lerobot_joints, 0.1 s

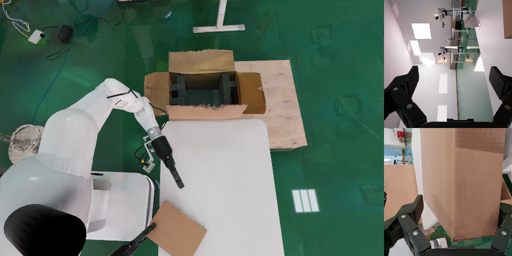R joints -13 -61 -26 54 -7 -60 -3, 149 -79 31, 68 63 -38, -21 -33 -92, 87. L joints -22 43 50 -45 -1 87 157, 277 96 213, 51 -86 0, -1 0 -100, 94. Camera 320 61 1122, -1 31 -95, 100 4 0
{"right_j1.pos": -13.1, "right_j2.pos": -60.7, "right_j3.pos": -25.8, "right_j4.pos": 54.4, "right_j5.pos": -6.7, "right_j6.pos": -60.2, "right_j7.pos": -2.8, "right_grip.pos": 92, "left_j1.pos": -21.8, "left_j2.pos": 43.1, "left_j3.pos": 49.8, "left_j4.pos": -44.6, "left_j5.pos": -1.3, "left_j6.pos": 86.7, "left_j7.pos": 156.8, "left_grip.pos": 99}

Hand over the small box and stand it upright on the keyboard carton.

{"right_j1.pos": -17.1, "right_j2.pos": -58.3, "right_j3.pos": -24.5, "right_j4.pos": 62.0, "right_j5.pos": -5.7, "right_j6.pos": -56.8, "right_j7.pos": -2.6, "right_grip.pos": 73, "left_j1.pos": -21.8, "left_j2.pos": 43.1, "left_j3.pos": 49.8, "left_j4.pos": -44.6, "left_j5.pos": -1.3, "left_j6.pos": 86.7, "left_j7.pos": 156.8, "left_grip.pos": 100}
